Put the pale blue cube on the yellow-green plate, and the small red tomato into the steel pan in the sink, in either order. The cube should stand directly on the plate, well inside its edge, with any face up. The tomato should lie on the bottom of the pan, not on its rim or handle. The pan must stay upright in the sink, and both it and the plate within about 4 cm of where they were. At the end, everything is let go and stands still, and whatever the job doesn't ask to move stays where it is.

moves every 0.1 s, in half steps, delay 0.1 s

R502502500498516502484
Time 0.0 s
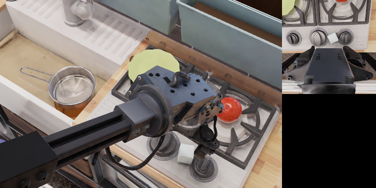C558 R516630311501599515417492555056

R500502508498532502484
R503504510498538502491
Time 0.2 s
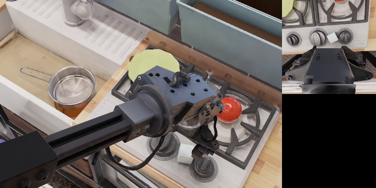C558 R516630310502599513424493565042

R503508510498538504500
R503508514498536502500
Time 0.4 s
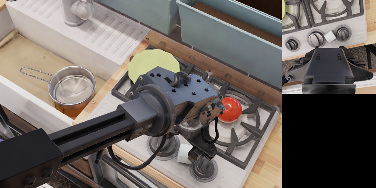C558 R516631310501599511435493575041

R505506516498536502500
R505506516498536502500
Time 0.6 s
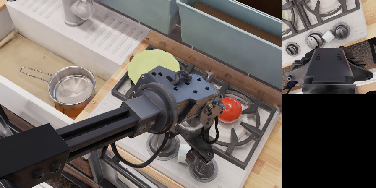C558 R517632310501600509443494582041

R505506516498536502500
R505508516498536500500
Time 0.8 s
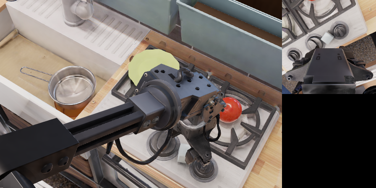C558 R518633311501600506454495589041

R505508516500538500500
R505508516500536502500
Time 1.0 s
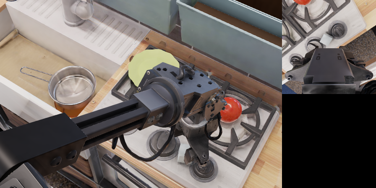C558 R518634311501600504467497594041

R505508516498536502500
R503508516498538502500
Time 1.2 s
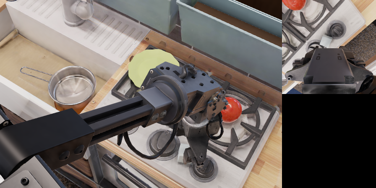C558 R519635311501600503480498598041

R501506514498536502500
R499506512498536502500
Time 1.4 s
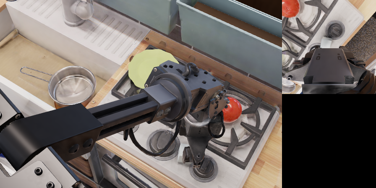C558 R520637312500600500498500600041

R499502510498538502500
R499500510500522500500
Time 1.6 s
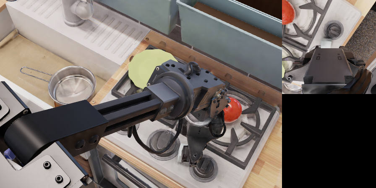C558 R520637312499600499512501599041

R499498510
R497496512
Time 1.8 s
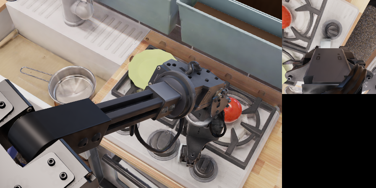C558 R520637312499600498514502599041

R497498512
R499498510
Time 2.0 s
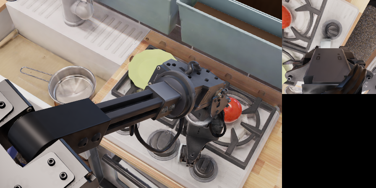C558 R520637312499600498514502599041

R499496510
R499496510
R499498510
R499498510
R499496510
R499496510
R499496510
R499496510
R497514514
R495530518
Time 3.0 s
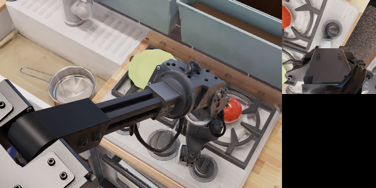C558 R520638313499600498514502599041

R495542516
R495546512
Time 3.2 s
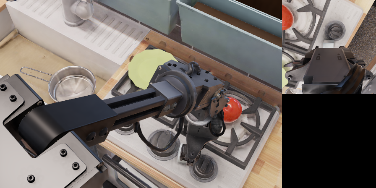C558 R521642314501600499513501599041

R492538508
R492528506
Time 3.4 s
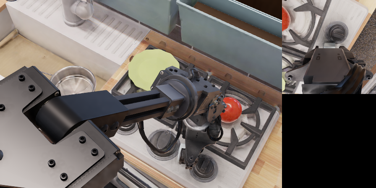C558 R520646314500600499513501599041

R494518506
R496510508
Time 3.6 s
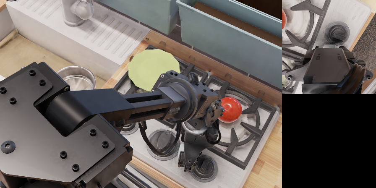C558 R520647314500600499513501599041

R496506508502500500460
R494502508502500500460
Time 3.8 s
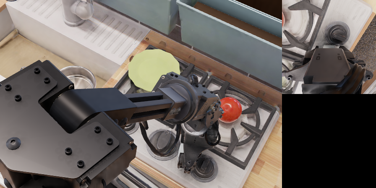C558 R520648314500600498513502599034

R494500508504502500474
R496500508504502500478
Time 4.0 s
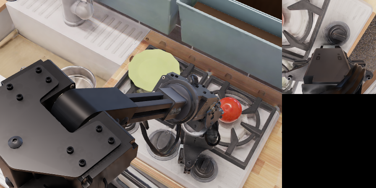C558 R520648314500600498513502599023

R496500508504502500478
R497500510504500498478
R501486512
R505470518
R505454516
